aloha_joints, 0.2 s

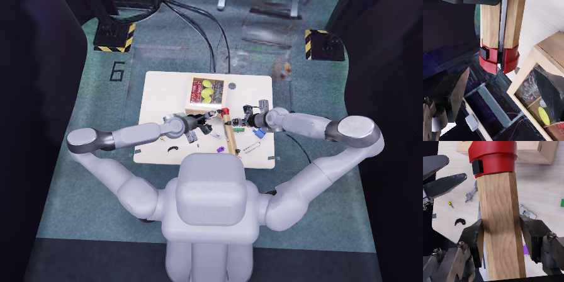R joints 62 44 -126 110 143 -15 -10, 436 -75 184, 18 66 -73, 26 -75 -61, 40. L joints -16 -38 73 -118 33 7 21, 481 -15 209, 51 -65 -56, -8 62 -78, 66. Camera -40 0 1374, 30 1 -95, 4 -100 0
[-0.286, -0.662, 1.270, -2.059, 0.579, 0.123, 0.360, 0.75, 1.078, 0.760, -2.199, 1.923, 2.490, -0.268, -0.171, 0.45]

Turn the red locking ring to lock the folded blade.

[-0.278, -0.668, 1.273, -2.046, 0.591, 0.120, 0.338, 0.76, 1.078, 0.760, -2.199, 1.923, 2.490, -0.268, -0.171, 0.00]
